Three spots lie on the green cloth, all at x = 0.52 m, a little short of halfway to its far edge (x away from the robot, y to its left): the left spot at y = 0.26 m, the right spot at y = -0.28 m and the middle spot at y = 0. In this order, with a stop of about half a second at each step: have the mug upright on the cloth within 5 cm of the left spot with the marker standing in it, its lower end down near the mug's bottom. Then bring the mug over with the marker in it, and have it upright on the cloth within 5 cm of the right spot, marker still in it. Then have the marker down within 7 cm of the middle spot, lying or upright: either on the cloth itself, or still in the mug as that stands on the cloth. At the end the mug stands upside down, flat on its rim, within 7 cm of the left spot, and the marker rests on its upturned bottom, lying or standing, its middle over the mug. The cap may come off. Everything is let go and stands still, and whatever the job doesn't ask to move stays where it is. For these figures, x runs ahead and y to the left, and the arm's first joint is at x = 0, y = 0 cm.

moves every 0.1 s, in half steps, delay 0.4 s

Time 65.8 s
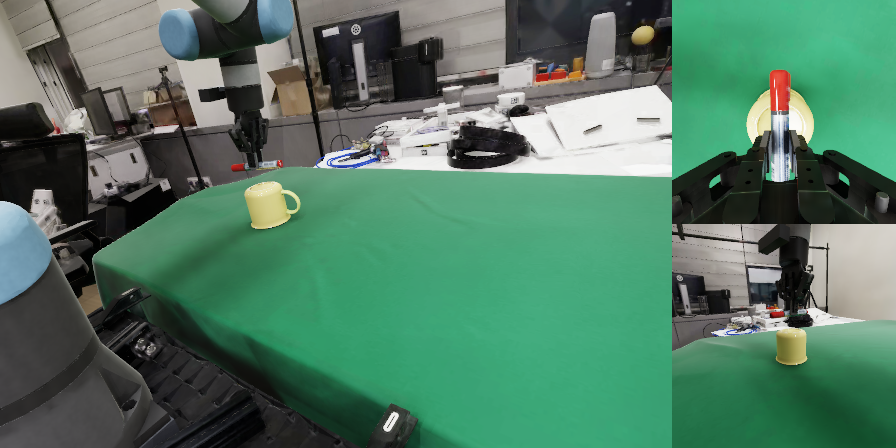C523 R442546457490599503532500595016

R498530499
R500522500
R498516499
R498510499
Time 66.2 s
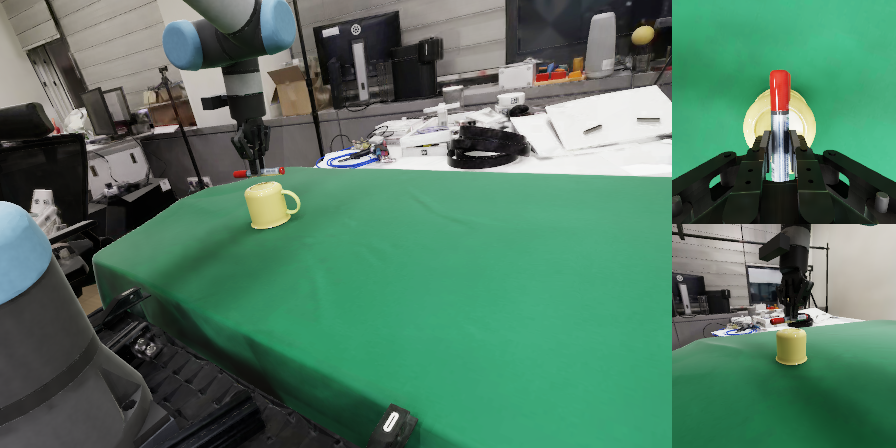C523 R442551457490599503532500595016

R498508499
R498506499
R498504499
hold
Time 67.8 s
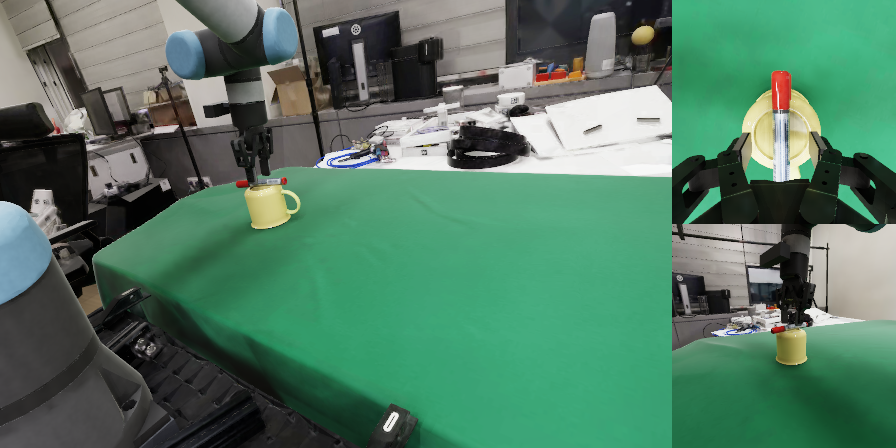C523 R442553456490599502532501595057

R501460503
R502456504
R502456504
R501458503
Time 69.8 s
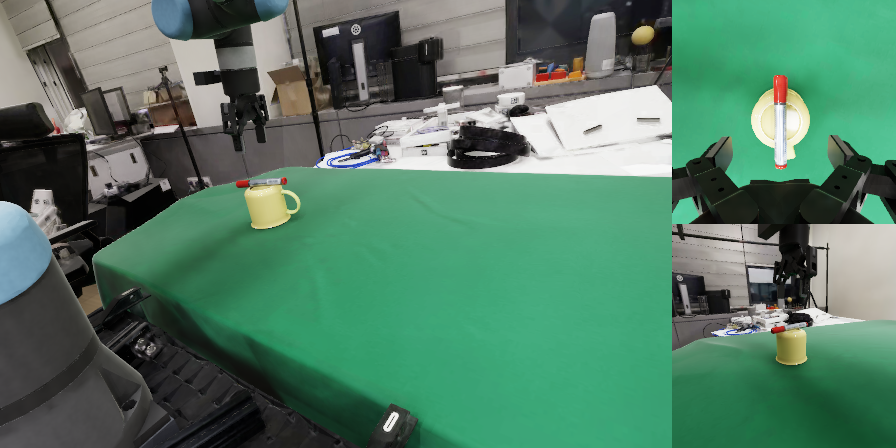C523 R442538456490599503532500595085

hold
hold
hold
hold
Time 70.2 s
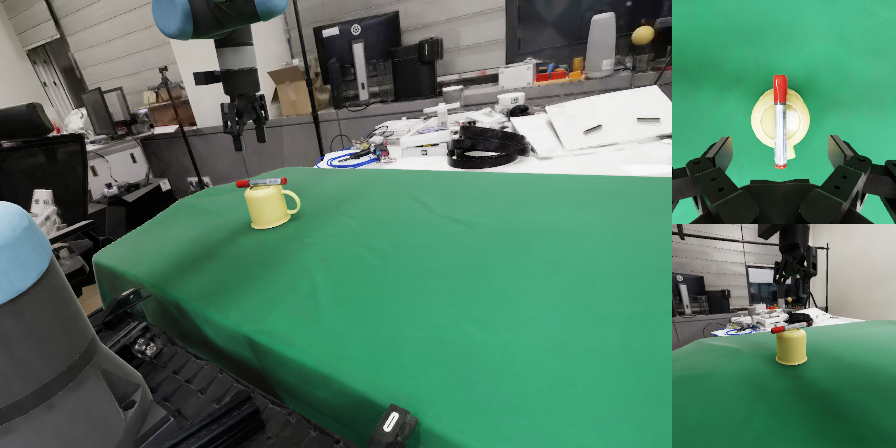C523 R442538456490599503532500595085

hold
hold
hold
hold
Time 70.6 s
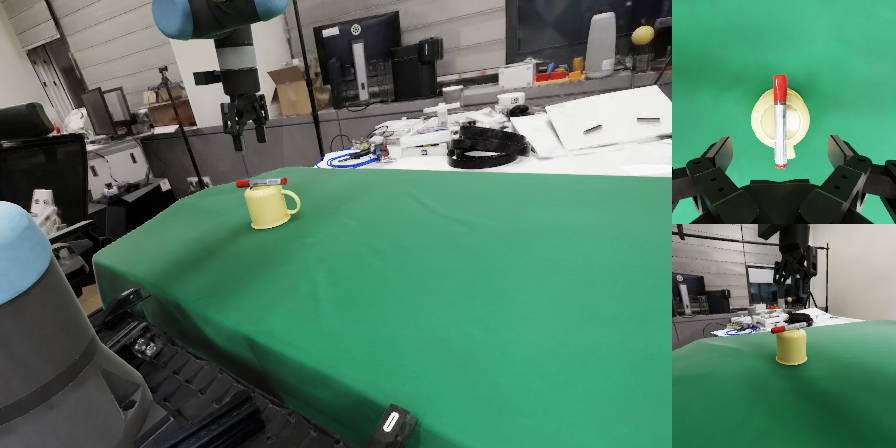C523 R442538456490599503532500595085

done
